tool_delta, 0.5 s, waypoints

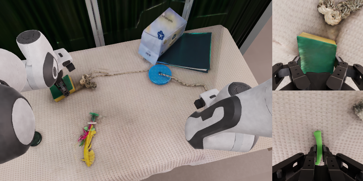R 271 828 258, 0 100 0, 93 0 38, 11. L -318 832 445, 1 100 0, 62 0 -78, 67. Camera 851, 0 89 46, 100 0 0

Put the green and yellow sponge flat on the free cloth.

R502500501500499500525 L500500500500500500460
